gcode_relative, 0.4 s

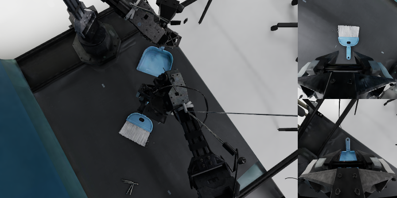R -243 -285 120, -38 -29 -88, -60 80 -1, 51. L -43 -55 109, 43 18 -89, 52 -85 9, 52. Camera 11 9 792, -10 -15 -98, -85 53 0

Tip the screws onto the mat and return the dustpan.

M2
